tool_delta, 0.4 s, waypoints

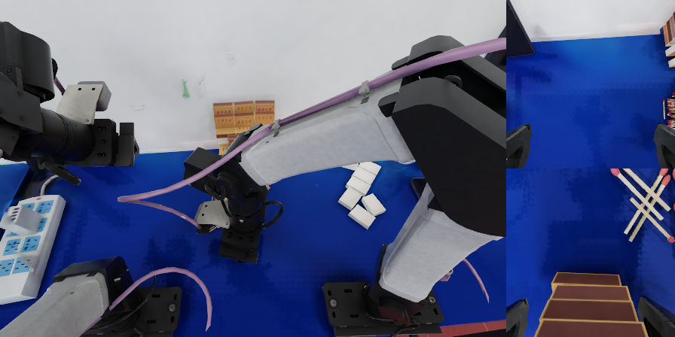R -13 516 208, -2 100 -7, 18 7 98, 78. L -251 340 300, -2 83 55, 100 0 4, 88. Camera 546, 1 79 61, 100 -1 0

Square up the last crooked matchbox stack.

R498499508501498500486 L500500500500500500501
